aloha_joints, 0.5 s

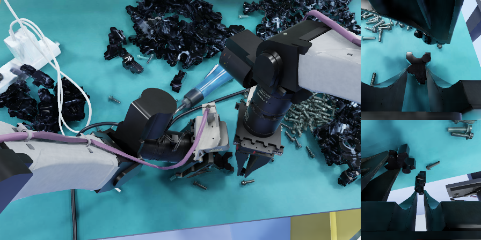R joints 27 98 67 -68 -7 48, 188 -160 69, -20 4 -98, -35 -93 4, 11. L joints -50 118 53 37 42 19, 223 -119 23, -9 -93 -35, -100 9 1, 32. Camera 54 11 562, 44 -12 -89, -11 -99 7
[-0.874, 2.067, 0.930, 0.651, 0.732, 0.326, 0.37, 0.471, 1.715, 1.172, -1.193, -0.123, 0.831, 0.12]

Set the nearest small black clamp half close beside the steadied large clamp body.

[-0.874, 2.067, 0.930, 0.651, 0.732, 0.326, 0.00, 0.479, 1.792, 1.194, -1.145, -0.066, 0.414, 0.00]
